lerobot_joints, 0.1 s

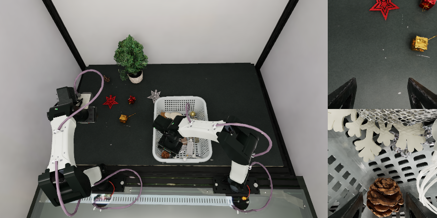R joints 58 104 67 -46 -16 85, 140 12 39, -16 24 -96, -44 -89 -15, 46. L joints 17 64 61 -58 9 15, 263 361 188, 49 0 -87, 0 -100 1, 55. Camera -182 -16 941, 54 4 -84, 2 -100 -4
{"right_j1.pos": 58.4, "right_j2.pos": 103.6, "right_j3.pos": 66.5, "right_j4.pos": -45.9, "right_j5.pos": -15.6, "right_j6.pos": 85.0, "right_grip.pos": 49, "left_j1.pos": 17.4, "left_j2.pos": 64.3, "left_j3.pos": 61.1, "left_j4.pos": -58.4, "left_j5.pos": 8.6, "left_j6.pos": 15.2, "left_grip.pos": 59}

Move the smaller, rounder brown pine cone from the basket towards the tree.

{"right_j1.pos": 58.8, "right_j2.pos": 104.6, "right_j3.pos": 66.5, "right_j4.pos": -46.0, "right_j5.pos": -15.4, "right_j6.pos": 84.8, "right_grip.pos": 49, "left_j1.pos": 17.4, "left_j2.pos": 64.3, "left_j3.pos": 61.1, "left_j4.pos": -58.4, "left_j5.pos": 8.6, "left_j6.pos": 15.2, "left_grip.pos": 59}
